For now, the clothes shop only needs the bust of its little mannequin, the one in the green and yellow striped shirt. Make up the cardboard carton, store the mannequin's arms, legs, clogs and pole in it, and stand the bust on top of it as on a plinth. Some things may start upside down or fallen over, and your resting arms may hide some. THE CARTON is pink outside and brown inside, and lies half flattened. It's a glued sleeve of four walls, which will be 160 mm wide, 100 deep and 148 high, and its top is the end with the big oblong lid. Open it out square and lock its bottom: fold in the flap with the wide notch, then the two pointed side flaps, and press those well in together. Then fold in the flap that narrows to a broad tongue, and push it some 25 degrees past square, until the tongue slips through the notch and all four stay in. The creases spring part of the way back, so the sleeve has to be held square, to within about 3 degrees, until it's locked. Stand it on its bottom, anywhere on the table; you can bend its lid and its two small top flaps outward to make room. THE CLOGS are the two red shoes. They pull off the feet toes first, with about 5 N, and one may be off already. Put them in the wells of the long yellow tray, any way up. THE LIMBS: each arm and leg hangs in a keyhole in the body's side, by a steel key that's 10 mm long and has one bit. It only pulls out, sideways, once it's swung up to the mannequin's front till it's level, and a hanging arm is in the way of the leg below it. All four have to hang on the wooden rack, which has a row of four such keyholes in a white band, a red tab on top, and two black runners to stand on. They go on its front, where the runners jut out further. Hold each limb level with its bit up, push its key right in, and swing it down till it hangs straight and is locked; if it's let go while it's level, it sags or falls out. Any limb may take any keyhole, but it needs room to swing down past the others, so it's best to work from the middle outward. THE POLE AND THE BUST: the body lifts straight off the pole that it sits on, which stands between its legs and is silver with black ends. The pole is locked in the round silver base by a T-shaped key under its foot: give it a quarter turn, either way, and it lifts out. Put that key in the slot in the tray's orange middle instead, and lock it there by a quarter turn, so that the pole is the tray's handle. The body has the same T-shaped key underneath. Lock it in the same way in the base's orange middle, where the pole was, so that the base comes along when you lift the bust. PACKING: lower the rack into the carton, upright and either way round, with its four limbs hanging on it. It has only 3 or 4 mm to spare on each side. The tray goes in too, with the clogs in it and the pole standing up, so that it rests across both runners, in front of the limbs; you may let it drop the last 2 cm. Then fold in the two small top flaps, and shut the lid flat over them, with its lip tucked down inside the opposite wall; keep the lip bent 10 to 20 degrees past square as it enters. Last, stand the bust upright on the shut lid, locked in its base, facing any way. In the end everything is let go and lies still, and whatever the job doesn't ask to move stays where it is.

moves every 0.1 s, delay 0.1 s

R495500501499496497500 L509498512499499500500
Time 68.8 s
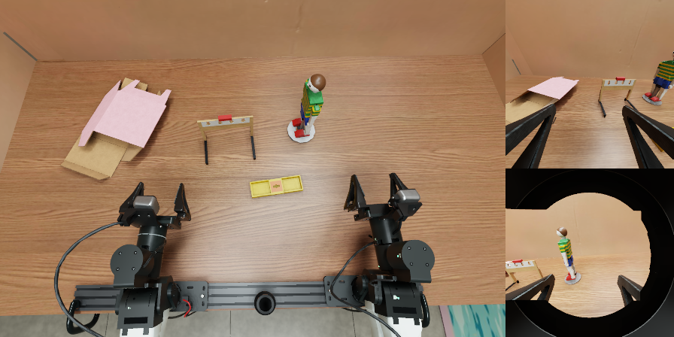C570 R568648301493496600599511507094 L446653298504506600600495496094

R491500501498492493500 L518497524499497499500
R486499502497489490500 L522505532494495499500
R487493501499490491500 L508510523492491499500
R486490500500489491500 L506504523494490499500
R486488500501489490500 L512493528499491498500
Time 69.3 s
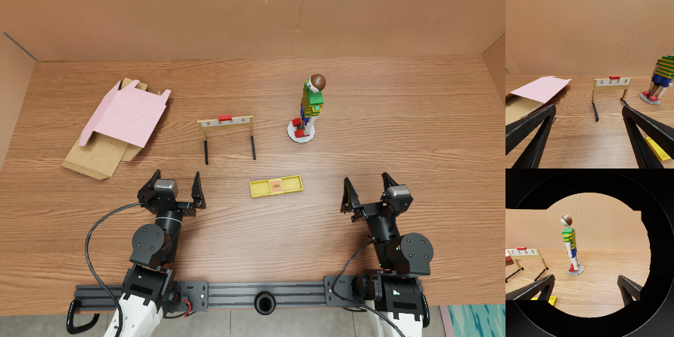C570 R565653302484506599599505516094 L455654307504510599600496496094

R485489501501487489500 L520495534497492498500
R487488501502490491500 L513500525497493499500
R487488501502489491500 L514497525499493498500
R486488502501488490500 L519494529499494498500
R484490503500487489500 L526495535498495498500
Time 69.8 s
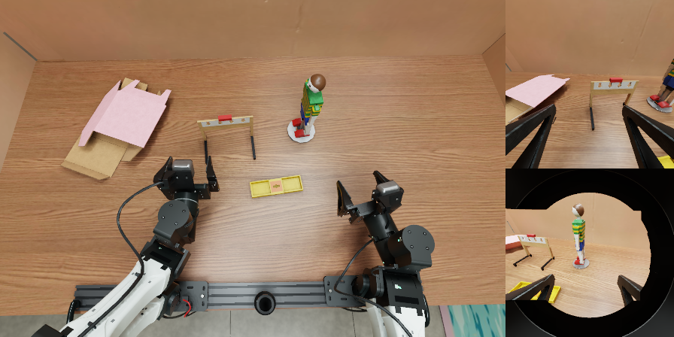C570 R560656302472514595596498528094 L463657318498516599600498502094

R488487502502490492500 L518496524499496498500
R487488502502489491500 L518495525500495497469
R485490502501487491500 L522498528498495498469
R482493503499486490500 L528501534496495499486
R481495503499484489500 L529501535497496499500
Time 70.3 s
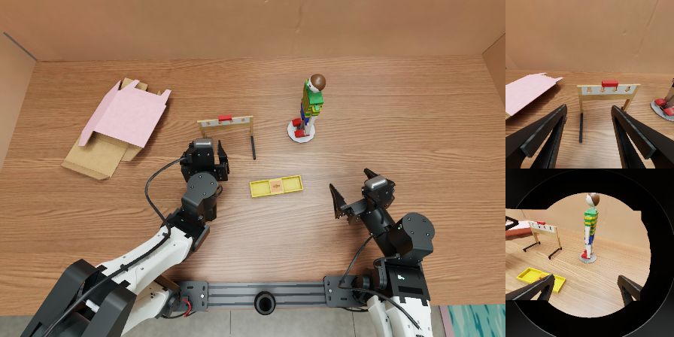C570 R556659303463524590591491540094 L472659329494523597600501506063

R480496503498483488500 L529500535497496499500
R480496502499484489500 L526500532498496499500
R478496503499482488500 L518498521500497498500
R477496504499481487500 L510497510501498497500
R476498506498479485500 L505497504501498497500
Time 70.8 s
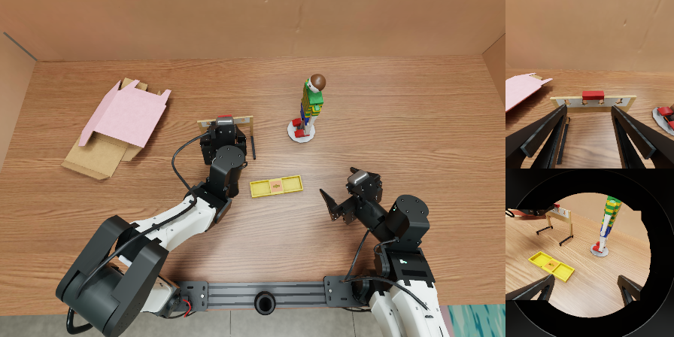C570 R550665303451540577580486558094 L479661339490527596599502510063

R476498506499479485500 L506497504
R479500508499480484500 L506496504
R481501510499481483500 L506496504
R481502511499481483500 L505498503
R481501511500481484500 L503500502
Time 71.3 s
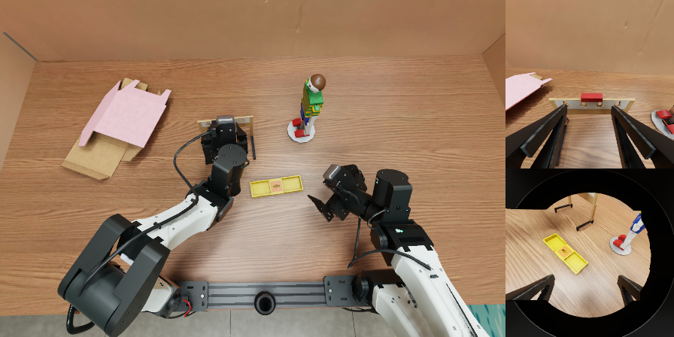C570 R541672304443560556560484579094 L481660340489526596599500511063

R481502511499480484478
R481503511499480485478
R480503512499480485490
R479504511499480486500
R479504511498480486500
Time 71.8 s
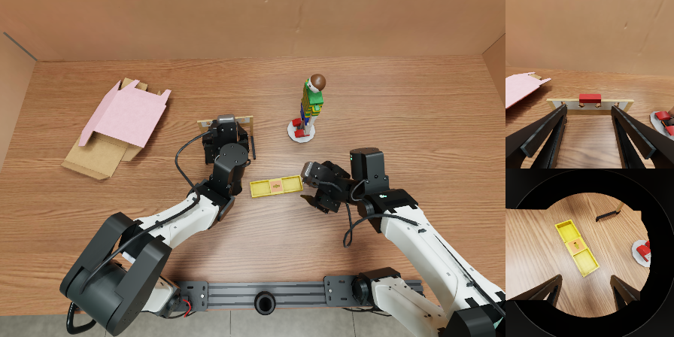C570 R534678304445577533534485593073 L481660340489526596599500511063

R480505511498480486500
R480506512498480486500
R480507512498480487500
R485502511500485491500
R486501511501487492500
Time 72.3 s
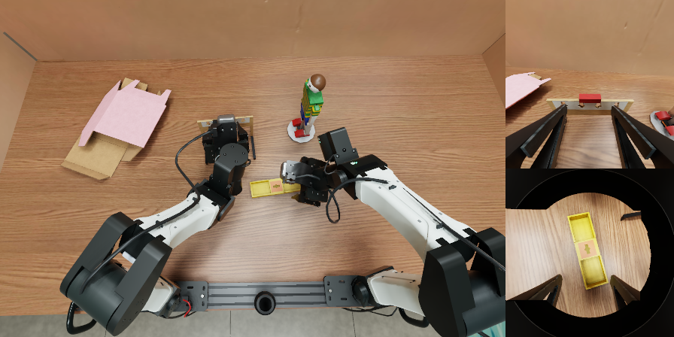C570 R527683305454588511509492599073 L481660340489526596599500511063

R487501510500487493500
R485503509499487493500
R489502508500490495500
R489500507501491496500
R489500507500492496500
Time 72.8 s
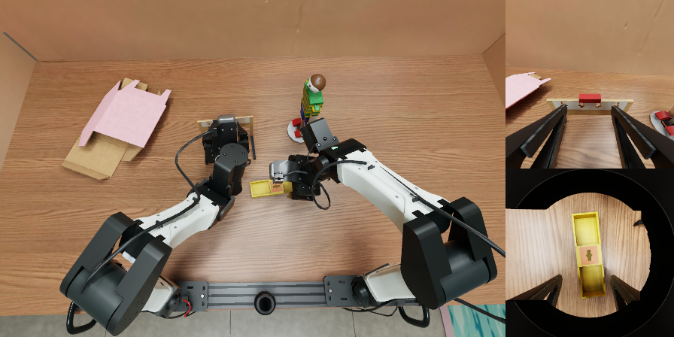C570 R524685306461592501496497600073 L481660340489526596599500511063

R488501506499492496500
R488501506499492497500
R489501506499492497500
R491499506500494498500
R493498506501495499500
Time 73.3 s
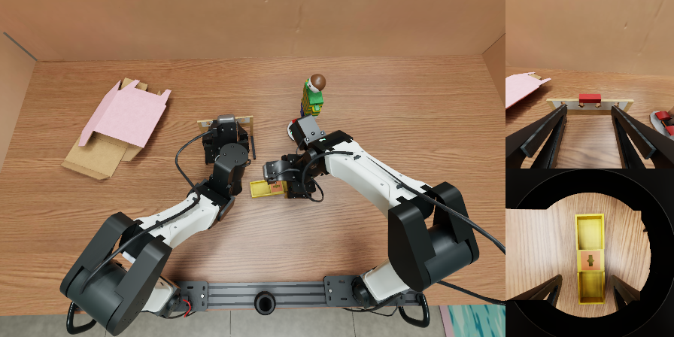C570 R521687306467594494489502599073 L481660340489526596599500511063

R494497506502497500500
R494497506502497501500
R494497505502497501500
R494497505502497501500
R495497504
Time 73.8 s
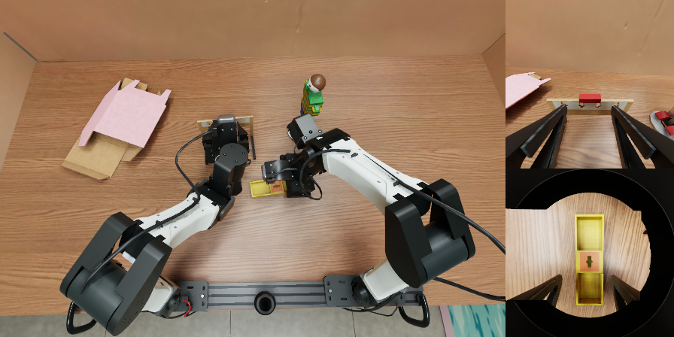C570 R521687307467594495487501599073 L481660340489526596599500511063

R496498502
R498499501
hold
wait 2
R500508496498502500500 L499499507500502501500
R500515492497502499500 L499499512
